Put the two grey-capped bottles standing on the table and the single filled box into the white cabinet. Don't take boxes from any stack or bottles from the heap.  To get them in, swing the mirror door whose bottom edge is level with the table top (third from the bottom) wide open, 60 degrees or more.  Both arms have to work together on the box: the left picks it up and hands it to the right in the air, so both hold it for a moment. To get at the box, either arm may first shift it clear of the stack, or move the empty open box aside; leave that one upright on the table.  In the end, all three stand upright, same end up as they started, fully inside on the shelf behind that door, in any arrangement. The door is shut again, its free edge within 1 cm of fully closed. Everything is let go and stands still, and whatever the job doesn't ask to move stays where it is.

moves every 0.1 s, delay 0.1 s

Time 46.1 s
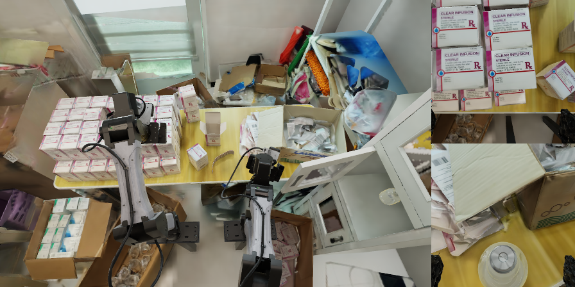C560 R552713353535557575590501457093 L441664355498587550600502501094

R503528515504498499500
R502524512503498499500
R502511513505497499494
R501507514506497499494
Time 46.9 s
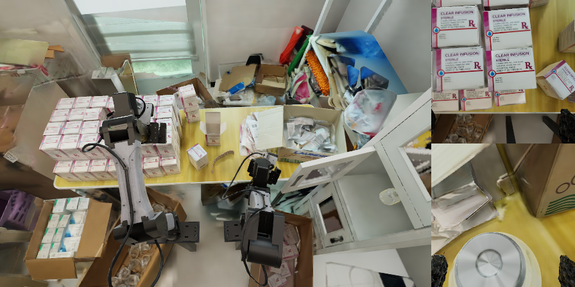C560 R554732356536559572589500455086 L441664355498587550600502501094

R496506503499496501494
R496502503500496501494
R495501503500496501500
R495501503500496501500
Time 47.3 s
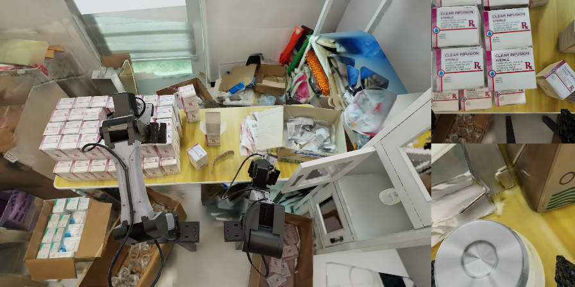C560 R554734356537560572589499455081 L441664355498587550600502501094

R495502503500496501500
R495502503500496501500
R495502502499496501494
R494503501499496501494
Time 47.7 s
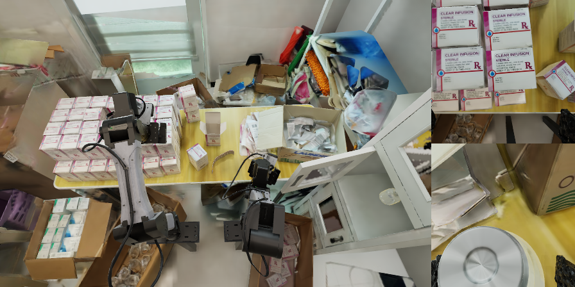C560 R555733356537559572589500455080 L441664355498587550600502501094

R494503501499496501488
R494503501499496501488
R494503501499496501488
R495503501499496501488
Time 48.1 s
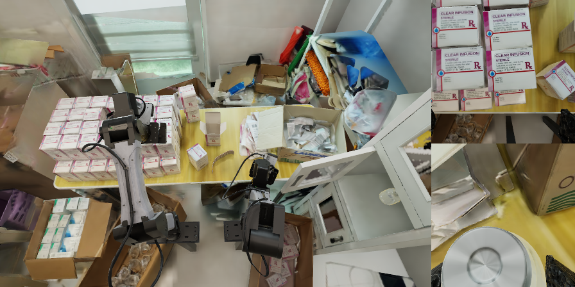C560 R555733356537559572589500455065 L441664355498587550600502501094

R495503501499496501488
R495503501499497501488
R496503501499497501488
R496503501499497501494
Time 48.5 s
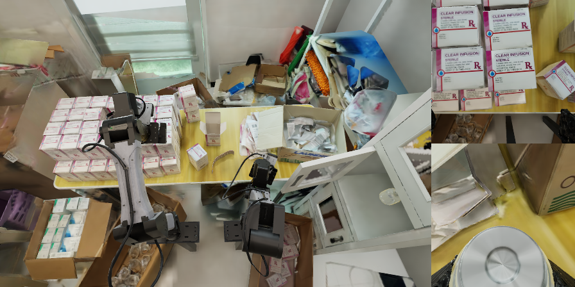C560 R554733356536559572589500455057 L441664355498587550600502501094

R496503501499497501494
R494505496495497502494
R493508490491497503504
R493501487489498503500
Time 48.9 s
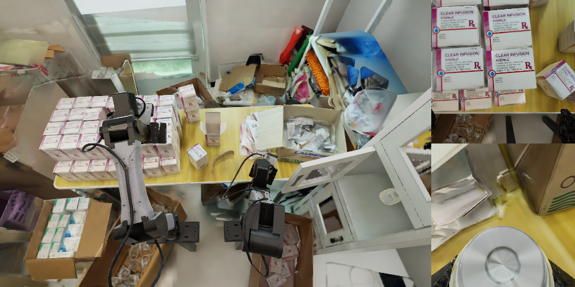C560 R554733356536559572589500455057 L441664355498587550600502501094

R493494485488498503500
R492481485490498503500
R492468486493498502500
R492458491498498500500
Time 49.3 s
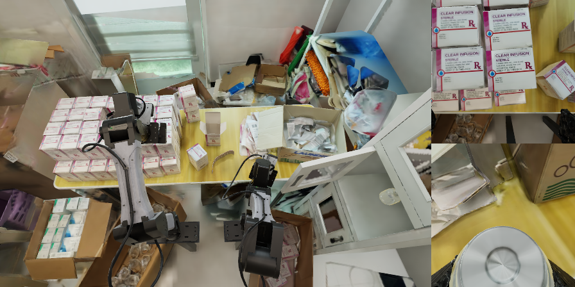C560 R553730352535564568590499456057 L441664355498587550600502501094

R492457493500498500500
R493465496501498499500
R496469500503498499500
R498478501
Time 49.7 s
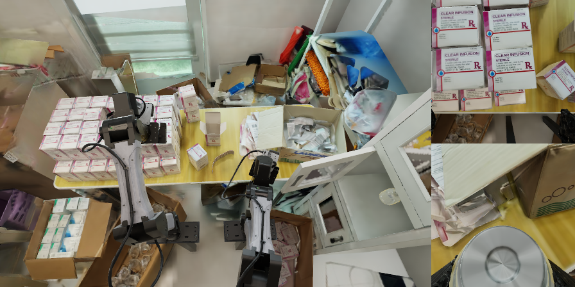C560 R552718351534562571590500457057 L441664355498587550600502501094

R499482502
R499484503
R499483504
R499482505503500498500
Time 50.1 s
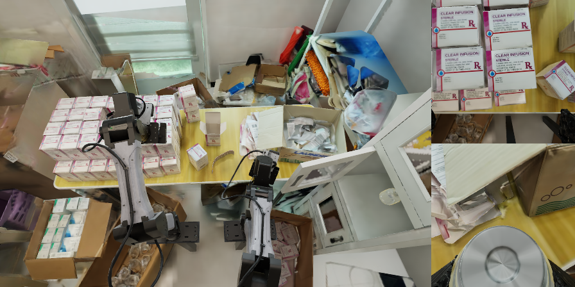C560 R551717350533562571590500457057 L441664355498587550600502501094

R500482505503500498500
R500481506504500498500
R502482505503500498500
R502482505503500498500
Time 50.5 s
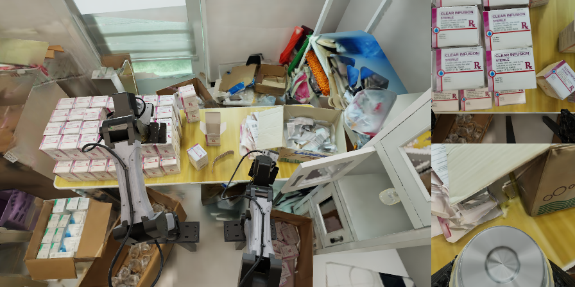C560 R551717350533562571591500458057 L441664355498587550600502501094

R502482505503500498500
R501483505503500498500
R501483504503500498500
R502486503503501498500
R501489502
R501490502
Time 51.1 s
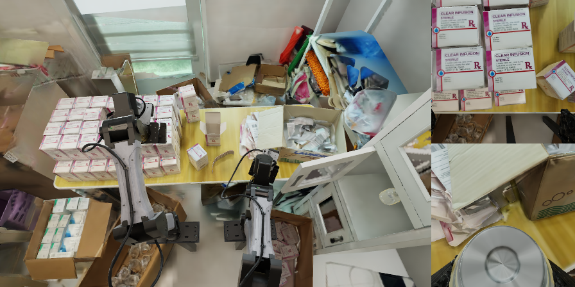C560 R551716351533562572591500458057 L441664355498587550600502501094

R502489502
R502490502
R502489502
R502489502
R502490502
R502490502
R502490502
R502490502
R502490502
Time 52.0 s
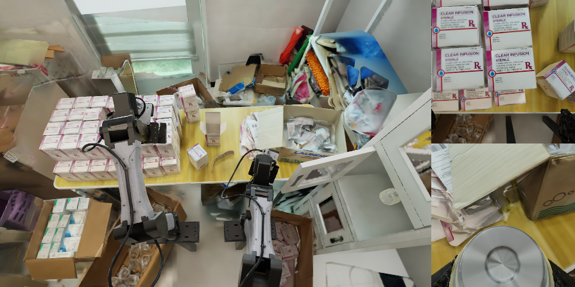C560 R551715351533562572591500458057 L441664355498587550600502501094

R502490502
R502492501
R501496500
R501498499
